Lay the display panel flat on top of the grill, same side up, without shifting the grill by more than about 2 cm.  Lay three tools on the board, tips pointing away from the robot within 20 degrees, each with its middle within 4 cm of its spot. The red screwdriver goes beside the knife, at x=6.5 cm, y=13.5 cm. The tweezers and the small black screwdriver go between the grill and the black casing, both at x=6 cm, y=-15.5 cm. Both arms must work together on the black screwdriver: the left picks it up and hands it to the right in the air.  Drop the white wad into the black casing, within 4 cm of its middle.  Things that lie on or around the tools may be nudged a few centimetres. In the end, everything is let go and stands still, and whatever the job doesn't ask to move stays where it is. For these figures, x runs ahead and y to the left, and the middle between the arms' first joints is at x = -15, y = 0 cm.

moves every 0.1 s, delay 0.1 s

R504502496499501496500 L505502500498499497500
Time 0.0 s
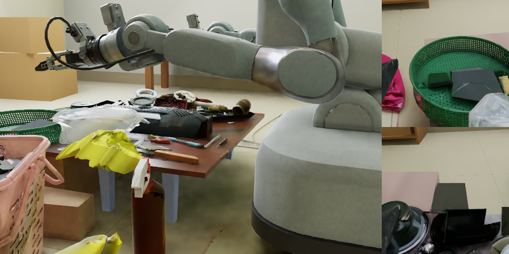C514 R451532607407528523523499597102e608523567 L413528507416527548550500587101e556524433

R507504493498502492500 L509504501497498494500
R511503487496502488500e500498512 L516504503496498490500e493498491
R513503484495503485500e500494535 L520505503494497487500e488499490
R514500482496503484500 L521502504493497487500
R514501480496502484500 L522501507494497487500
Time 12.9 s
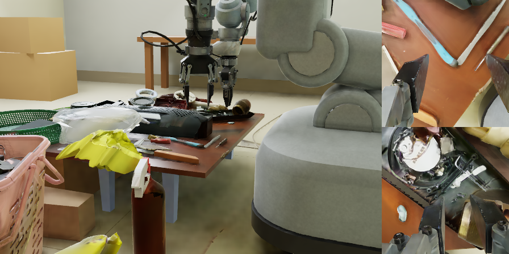C514 R531567591501600501535499594025e587444643 L505554517499600507599500514050e455440447

R494473508 L511509502498511500495e498488529
R491477514 L510510502498511500492e500483534
R492476521 L509510502498514501493
R491480522 L507509501498511501495
R491483519 L510511501498513500493e503490533
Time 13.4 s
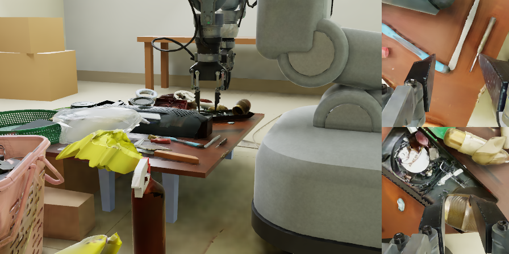C514 R529554598501600501535499594025e598441641 L511558519500600504600500491038e454437462

R494485517 L511514502498515500493e505486540
R494489514 L504510501499511501495
R496495506 L502511500499509501492
R498498501 L503512500498511501494e507493527
R499499501 L505513499498510500495e508491531
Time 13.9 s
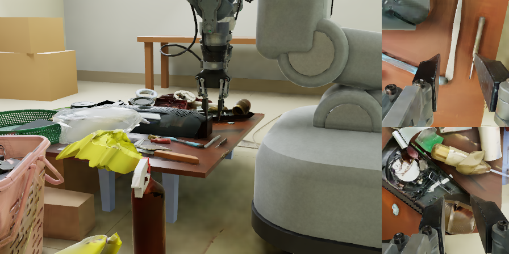C514 R527549603500600501535499594025e602440640 L515564519501600502595500470029e456435475

L499507500499506501500
L498506500499503501500
L500506501
L502508500500503500500
L502509499e503501511
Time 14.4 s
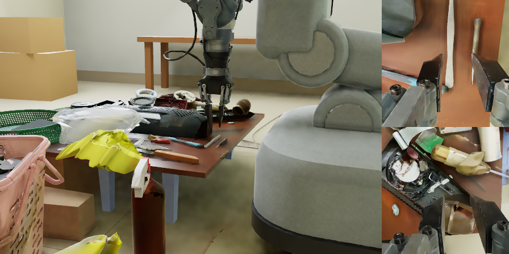C514 R527549603500600501535499594025e602440640 L516567520500600500593500462026e458433483

L502508499499502500500e504501511
L500505500
L500503500
hold
hold
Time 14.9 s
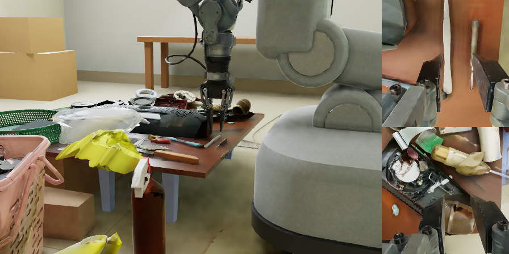C514 R527549603500600501535499594025e602440640 L517570520501600500591499460026e459434486

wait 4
L497502499
L495504499
L496504498
L496505499
L497505499500499500500
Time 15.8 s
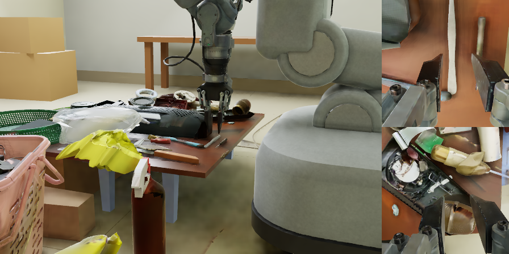C514 R527549603500600501535499594025e602440640 L516572519500600500591500459026e459435486

L497505499
L498505499
L498506500
L500507500
L500508500
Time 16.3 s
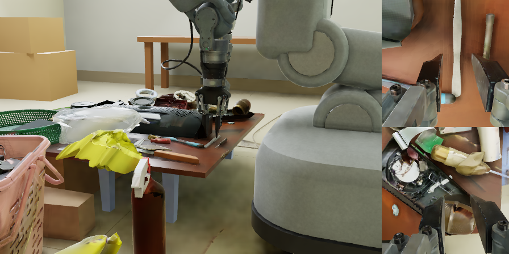C514 R527549603500600501535499594025e602440640 L514575519500600500591500460026e459436485

L501507500
L501506500
L501504501
L501504500
L501503500
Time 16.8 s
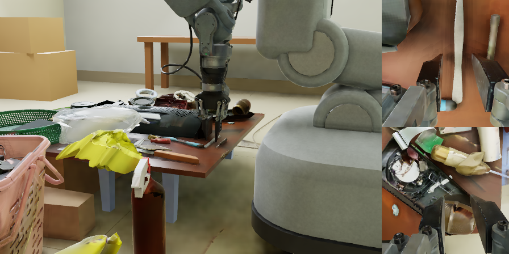C514 R527549603500600501535499594025e602440640 L514577519500600500592500460026e459439486

L501503500
L501503501
L500500500
hold
L500499500
hold
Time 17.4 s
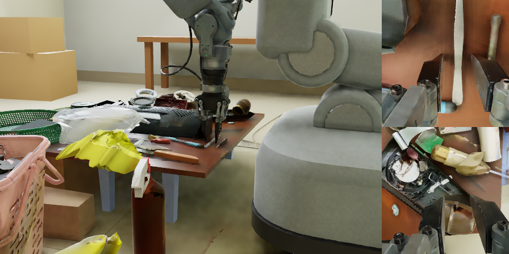C514 R527549603500600501535499594025e602440640 L514578519500600500591500460025e459439486

L500500500500500500492
L500501500500500500492
L500501500500500500476
L500501500500500500480
L500501501500500500490
L501501501500500500493
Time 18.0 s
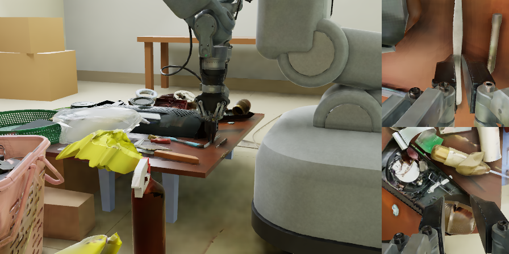C514 R527549603500600501535499594025e602440640 L514578519500600500591500460008e459439486

L500500500500500500493
L500500500500500500493
L503499503
L506497506
L508492506
L507488505
L505483504e499492497
